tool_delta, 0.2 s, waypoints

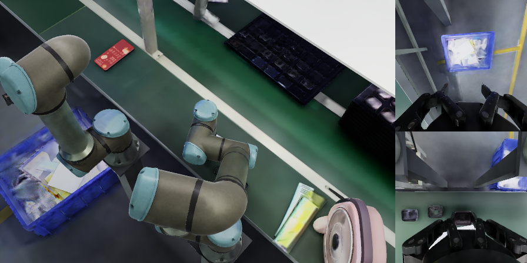R 27 1372 629, 0 100 0, -73 0 69, 48. L -690 1357 866, -17 96 23, -81 0 -58, 87. Camera 1418, 0 89 46, 100 0 0

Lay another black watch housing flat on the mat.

R507499528500500500479 L474366465517494550500
